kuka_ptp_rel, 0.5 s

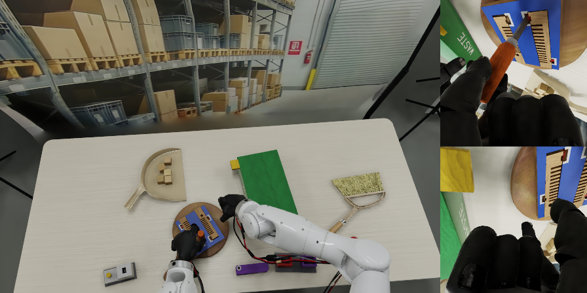R joints -33 -61 6 -89 -3 35 15, 473 24 113, -14 68 -72, -94 13 31, 39, tips 7 -113 206, 12 -162 200, -3 -123 128, 10 -123 116, 29 -121 107. L joints 108 -56 -61 -119 37 34 8, 394 112 131, 43 -72 -54, 83 55 -8, 19, tips 2 130 218, -2 156 201, -14 122 126, 0 125 114, 14 123 106. Camera 61 51 1369, 49 -2 -87, -7 -100 -1

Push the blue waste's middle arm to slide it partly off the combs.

R: GRIP(37.6)
L: PTP_REL {A1 0.01, A2 0.01, A3 -0.02, A4 0.06, A5 -0.03, A6 -0.07, A7 0.05}
L: GRIP(0.0)
